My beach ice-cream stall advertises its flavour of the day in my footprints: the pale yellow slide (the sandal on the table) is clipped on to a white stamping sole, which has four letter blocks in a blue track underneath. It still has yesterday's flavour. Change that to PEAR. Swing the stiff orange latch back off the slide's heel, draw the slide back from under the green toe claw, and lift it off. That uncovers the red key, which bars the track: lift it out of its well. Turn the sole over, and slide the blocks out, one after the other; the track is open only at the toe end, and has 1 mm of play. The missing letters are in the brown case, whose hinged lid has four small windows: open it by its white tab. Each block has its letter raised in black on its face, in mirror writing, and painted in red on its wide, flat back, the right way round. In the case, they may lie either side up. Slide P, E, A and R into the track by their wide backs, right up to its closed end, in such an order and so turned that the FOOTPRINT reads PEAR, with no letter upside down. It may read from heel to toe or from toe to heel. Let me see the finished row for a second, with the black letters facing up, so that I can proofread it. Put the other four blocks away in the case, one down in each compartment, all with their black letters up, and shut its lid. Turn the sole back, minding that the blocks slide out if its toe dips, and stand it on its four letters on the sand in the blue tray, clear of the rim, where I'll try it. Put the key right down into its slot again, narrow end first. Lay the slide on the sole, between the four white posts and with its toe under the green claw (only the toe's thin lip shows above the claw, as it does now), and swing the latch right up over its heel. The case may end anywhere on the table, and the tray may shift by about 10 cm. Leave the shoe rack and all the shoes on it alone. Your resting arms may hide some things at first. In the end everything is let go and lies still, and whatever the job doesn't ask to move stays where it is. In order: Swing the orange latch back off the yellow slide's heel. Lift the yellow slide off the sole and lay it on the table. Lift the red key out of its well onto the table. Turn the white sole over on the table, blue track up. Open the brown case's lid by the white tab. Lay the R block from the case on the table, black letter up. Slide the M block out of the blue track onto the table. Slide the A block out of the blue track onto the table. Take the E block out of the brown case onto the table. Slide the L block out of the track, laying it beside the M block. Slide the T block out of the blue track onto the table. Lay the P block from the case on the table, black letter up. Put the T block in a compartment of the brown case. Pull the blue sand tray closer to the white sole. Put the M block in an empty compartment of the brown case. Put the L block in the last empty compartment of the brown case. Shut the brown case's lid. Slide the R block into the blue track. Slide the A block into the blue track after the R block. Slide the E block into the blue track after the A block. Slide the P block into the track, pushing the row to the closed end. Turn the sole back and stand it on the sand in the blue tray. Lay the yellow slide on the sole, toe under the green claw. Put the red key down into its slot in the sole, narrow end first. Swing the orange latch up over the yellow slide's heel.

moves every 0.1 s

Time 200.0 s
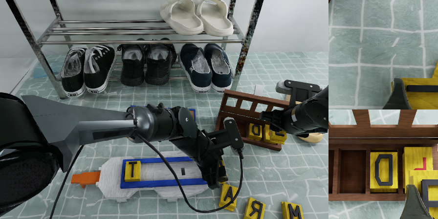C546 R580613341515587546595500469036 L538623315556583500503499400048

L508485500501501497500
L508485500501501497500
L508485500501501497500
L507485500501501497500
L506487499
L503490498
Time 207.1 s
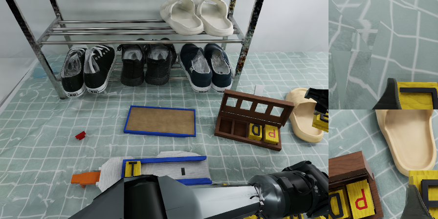C546 R603598339526587542584500446035 L595619292568572513520499402059

L483482510501500502500
L473492520502501506500
L466496527502501507500
L474496522501500505500
L474497521501500505500
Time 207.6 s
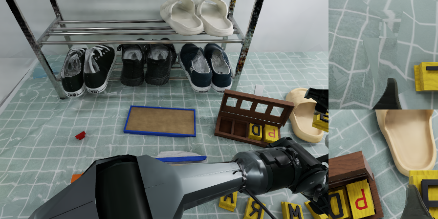C546 R603598339526587542584500446035 L586616301563576515520502402059

L471498521501501505500
L466499523501501506500
L474499518500501505500
L473499520500501505500
L469500521500501505500
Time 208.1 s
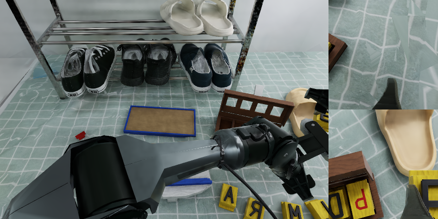C546 R603598339526587542584500446035 L575616310558580515519504402059

L464500522500502506500
L474500516500501504500
L473500517500501504500
L469500518500501505500
L464501520500502506500
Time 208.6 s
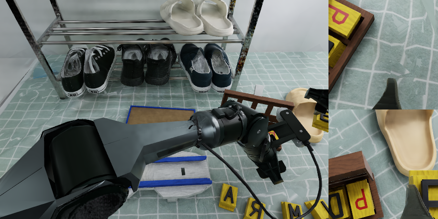C546 R603598339526587542584500446035 L564616318553584514517506402059

L473500514500501504500
L470500513499501504500
L465501512499501504500
L460501512498502505500
L470500509499502504500
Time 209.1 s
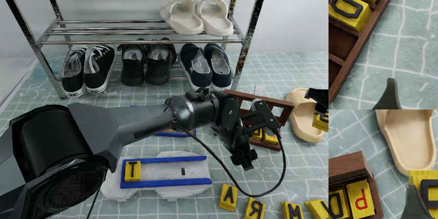C546 R603598339526587542584500446035 L551617325548587513516506401059

L468500508498502503500
L464500506498502503500
L458500506497503504500
L469499505498502503500
R489508501499497500490 L468500503498502503500
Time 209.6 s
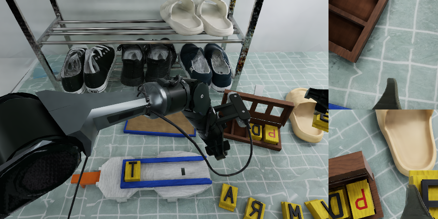C546 R603598339526587542584500446035 L538617330545589511513505401059

R478515502499493500490 L464500501498502502500
R470522502499490500490 L457500500497503503500
R478519502500492499490 L468500501497502502500
R478520502500492499490 L468499499497502501500
R474522503499491499490 L464499496497502501500
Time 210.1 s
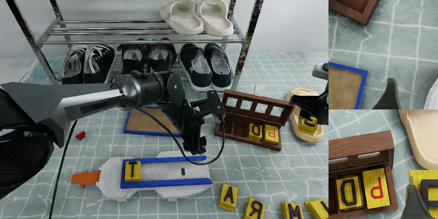C546 R594603340522587545589500455035 L523617332542590507511503401059

R470526503499490499490 L458499493496503501500
R477522502499492500490 L468499495497502501500
R478521501499492500490 L468499492497503500500
R476521501499492500490 L464499489497503499500
R472524501498490499490 L459499487497503499500
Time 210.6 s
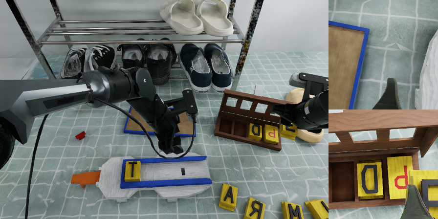C546 R586608341518587547593501463035 L510616331542590504509501400059

R479520501498493499490 L469499490497502499500
R488514500499495499490 L470499487497502498500
R495509499 L467498483497503497500
R497508498 L461498479497504497500
R498508498 L471498483498503497500
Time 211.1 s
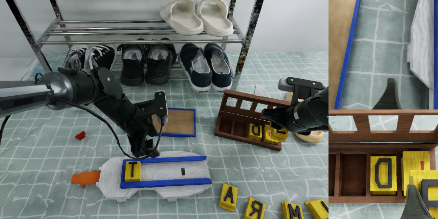C546 R581612341515587548595500469035 L494615328545589501506499400059

R498508499 L473498480498503496500
R498506499 L472497477498502495500
R499504499 L471497475498502494500
R499502499 L476498478499502495500
L481498479500502495500
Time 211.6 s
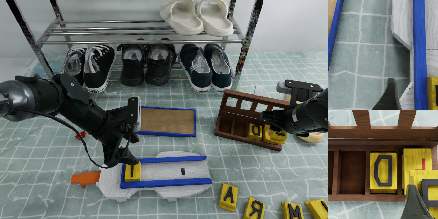C546 R581613341515587547595499470035 L482614321550587501504498400059

L486498480500502495500
L488498481500501495500
L491499483500501495500
L493499485499501496500
L495499486499501496500
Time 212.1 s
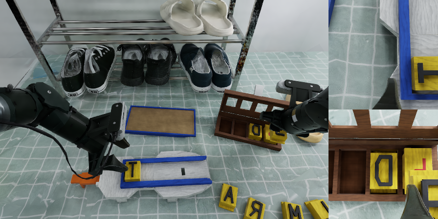C546 R580613341515587547595499470035 L477613317554584502503501400059

L495499487499501497500
L495499487499501497500
L495499487499501497500
L498500488498501497500
L500500490498501497500
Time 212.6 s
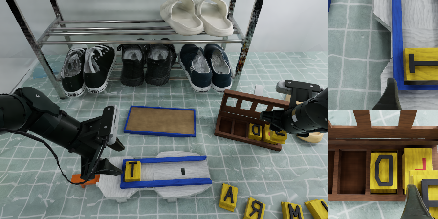C546 R580613341515587547595499470035 L475612315556583503503502400059

L501500492
L501500493
L502500492
L502501492
L502501494
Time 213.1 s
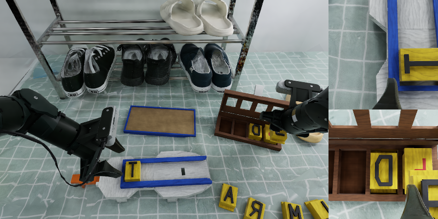C546 R580613341515587547595499470035 L475612314557582502503501400059

L501500497
hold
hold
hold
hold
R498502499500493500490 L513508500
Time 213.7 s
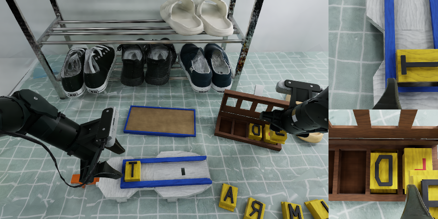C546 R580613341515587547596499471035 L476612313558581501502500400059

R496503497500486500490 L525516501500499501500
R495502497500487500490 L523515502
R495501497501485500490 L515516503
R495499498502482500490 L509515503
R494499498502478500490 L506516502
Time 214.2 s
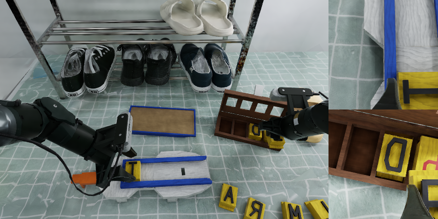C546 R578617339505588547600498493035 L482617313558581502503500400059

R493499497503477500490 L503516502
R493500497503477500490 L501512502
R494500497502477500490 L501508501
R494500497502477499490 L501506501
R493501496502477499490 L501505501
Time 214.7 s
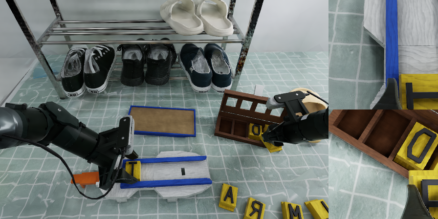C546 R575618337489588547596498526035 L483619313558581502504500400059

R492503493500477500490 L500505501
R492505492499477500490 L500505501
R491506493499476501490 L500504501
R491505494500476501490 L500502500
R490504495500476501490
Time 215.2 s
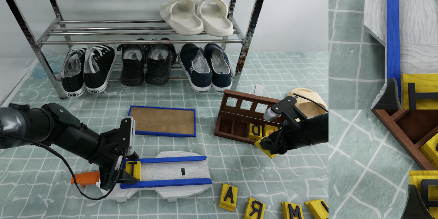C546 R572621334475588540582498557035 L483620313557582502504500400059

R490502496501476501490
R491502496501476501490
R490502495500476501490
R490501495500476501490
R490501495500476501490
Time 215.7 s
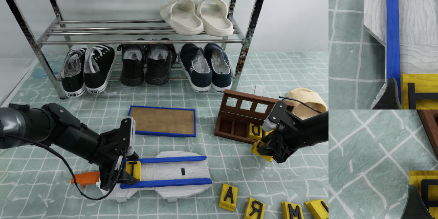C546 R569623332465589530562498579035 L483620313557582502504500400059

R493505497501482502490
R496507498501489502490
R498507499500494502490
R497506500500497502490
R498506500
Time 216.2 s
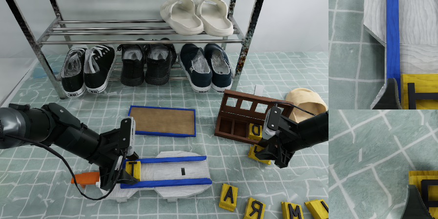C546 R567627331460589524547498588035 L483620313557582502504500400059

R498506501
R498507501
R499505501
R499502501
hold
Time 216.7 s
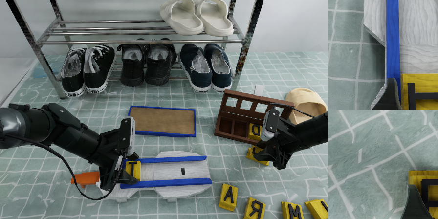C546 R567629331459588524546497589035 L483620313557582502504500400059

hold
hold
hold
hold
hold
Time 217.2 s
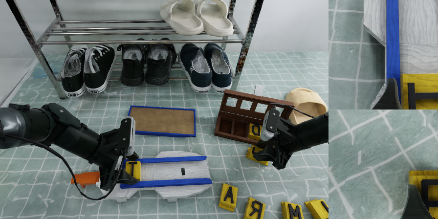C546 R566629331458588524547498588035 L483620313557582502504500400059

hold
R500501499500499500514 L500500500500500500495
R500501499500499500511 L500500500500500500495
R500500500500500500506 L500500500500500500495
R500496502 L500500500500500500495
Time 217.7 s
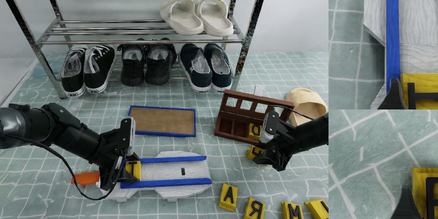C546 R567630330459588523547499589046 L483620313557582502504500400052

R500496502 L500500500500500500495
R500496502 L500500501500500500495
R500496502 L500499501500500500495
R500496502 L500499501500500499495
R500497502 L500499501500500499495
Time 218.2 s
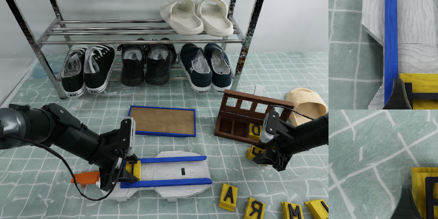C546 R567630330459588523547499588046 L483621313557582502503500400048

R499497501 L500499501500500500495
R499497501 L501500501500500500509
R499498501
R500485499500501500500
R500472498500502500500
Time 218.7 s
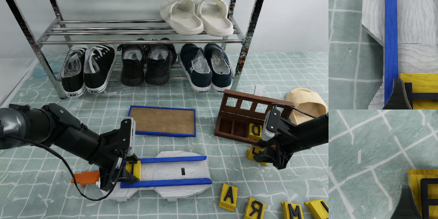C546 R567627331459588525548497588046 L483621313557582502503500400048

R502476488500509501500
R503488478499516501500
R505499471498521501500
R506503471498524501500
R506503473499524500500
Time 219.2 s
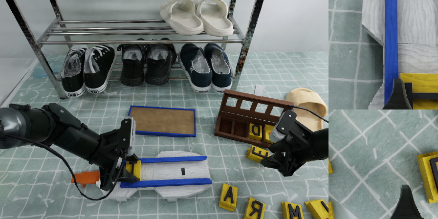C546 R568621322465587534567499574046 L483621313557582501503499400048

R506503473499524500500
R506503473499524500500 L505500501
R507504473500524500500 L510501501
R508504473500523500500 L523501501
R508503473500523500500 L532500502
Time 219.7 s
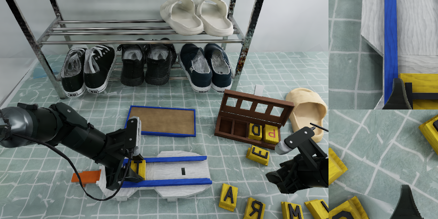C546 R570621312476587543587500550046 L486621313557582501502500400048

R508503473500523500500 L538500502500499500500
R507503475500521499500 L540500502
R506502483501516499500 L526500501
R505502484501515499500 L526500501
R504501488501511500500 L517501500
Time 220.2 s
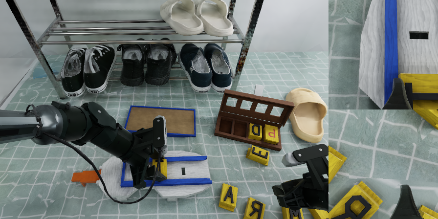C546 R572621302489587547597500523046 L501621314557582501502500400048

R506503482500515500500 L524500501
R506504477498516499500 L530500501501499500500
R507503481499515499500 L523500501
R510502483500517498500 L522500501
R508502487501512498500 L516500500
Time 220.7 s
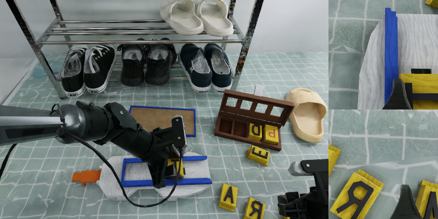C546 R573621295499588548600500503046 L511621314558582502503500400048

R508503486501513499500 L519500500
R508502486501512498500 L518500501
R508502487501512498500 L518500501
R509502490501511498500 L515500500
R508501494501508498500 L510500500
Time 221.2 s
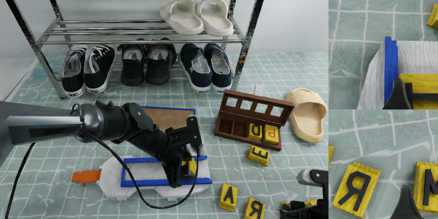C546 R573621289505587548599502487046 L518621315558581502503500400048

R507501494501506498500 L504500500
R506501493501506497500
R505501492501507498500
R506501492500507498500
R506502495500505497500
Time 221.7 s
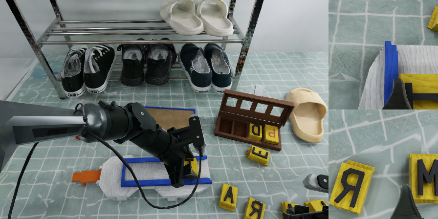C546 R574621286508587548597503477046 L519621315558582502504500400048

R504501498500502496500
R503501500500501497500
R502501500500500497500
R502501500501499497500 L500500498
R502500500501499497500
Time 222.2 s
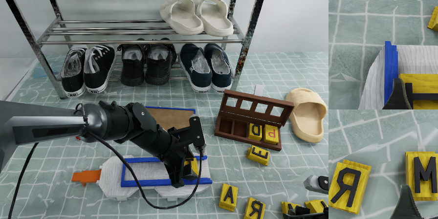C546 R575621286510587548597502476046 L519621315557582502503500400048

R502500501
R502500501
hold
hold
R501501500 L499501498499500499500
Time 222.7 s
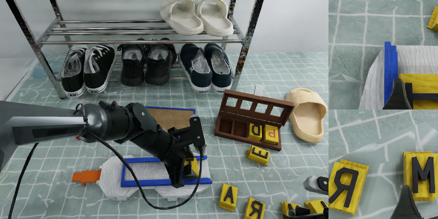C546 R575621286512587548597500476046 L519621315557582502503501400048

L499501498
L499501499
hold
hold
hold
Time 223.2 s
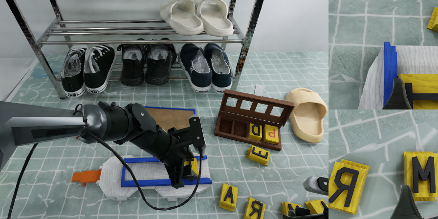C546 R575621286511587548597500476046 L519621315558582502503501400048

hold
hold
R500500499500502500500 L498501499
hold
hold
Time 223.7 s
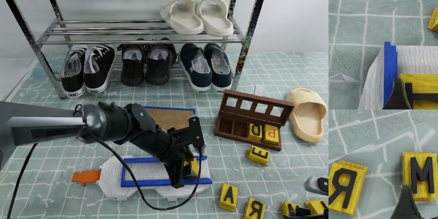C546 R576622286512587548597500475046 L519621315558581502504500400048

hold
hold
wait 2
R500499514 L503500499
R501497529499501501500 L507500500499501501500
R499496539 L509500501
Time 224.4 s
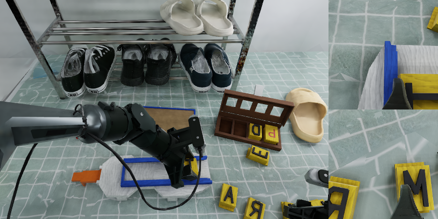C546 R578622290516587546595498469046 L519621315558582502503500400048

R495495545499495503500 L515500502
R495495547499495503500 L522500502
R496495545500496503500 L525499503
R496495545501497503500 L526499503
R498495546501498503500 L526498504
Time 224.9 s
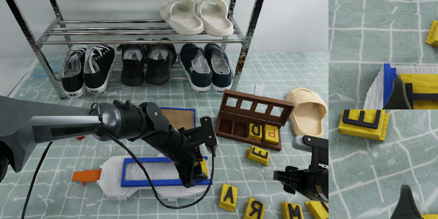C546 R579621307515589543595498470046 L526621314557582500502499400048

R498494545501499503500 L525498504
R498494546501499503500 L525498504
R499494546501499503500 L526497505
R499493545501499503500 L526497505
R500493545501500503500 L525497505
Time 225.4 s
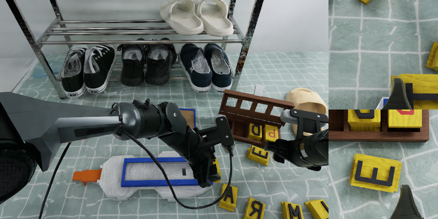C546 R580621324515591539595498470046 L534621314557582499502498400048

R501493542501500503500 L523497505
R501493538502500502500 L521496505
R501493532 L519496505
R500494520 L514495505
R501495517502500502500 L511493506503499498500
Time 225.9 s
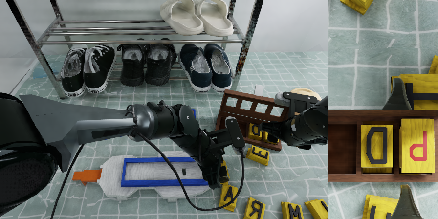C546 R580620336514591539595499470046 L538622314555583498502497400048

R501495516 L509492506503500497500
R502495517 L509492506503499497500
R502494515 L508492506503499498500
R502495513501500501500 L508492507502499497500
R502495513 L507493505502499498500
